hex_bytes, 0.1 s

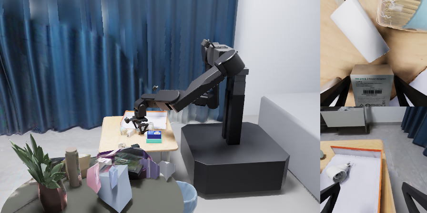R -84 717 2016, -92 39 -10, -9 3 100, 99. L -130 807 1755, -1 100 -1, -50 0 87, 72. Camera 824, 0 34 94, 100 0 0

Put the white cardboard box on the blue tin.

800800800800800800034800800800800800800550
